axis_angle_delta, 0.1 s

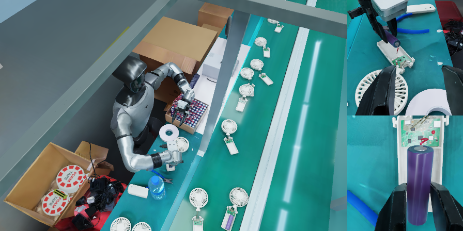R 227 -103 48, -26 14 -96, 81 57 -13, 18. L 179 64 156, -1 -93 -37, -100 1 1, 37. Camera 433 -469 1128, -25 49 -84, 89 45 0

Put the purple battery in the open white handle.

right position: 0.0 0.0 -0.7; rotation: -0.80 -0.38 0.46 1.1; gripper: 0.0
left gripper: 3.8
